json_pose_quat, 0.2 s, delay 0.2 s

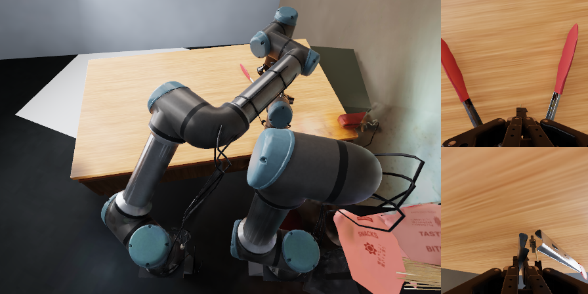R 619 -212 22, 82 -16 -55, 20 98 0, 8. L 689 -183 15, 0 0 -100, 4 -100 0, 1. Camera -93 27 783, 50 0 -87, 2 -100 2
{"right": {"position": [0.619, -0.212, 0.022], "rotation": [0.470, 0.087, 0.877, -0.047], "gripper": 0.008}, "left": {"position": [0.689, -0.183, 0.015], "rotation": [0.001, 1.000, 0.020, 0.001], "gripper": 0.001}}

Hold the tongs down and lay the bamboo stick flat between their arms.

{"right": {"gripper": 0.000}, "left": {"position": [0.683, -0.184, 0.015], "rotation": [0.002, 1.000, 0.021, 0.002], "gripper": 0.000}}
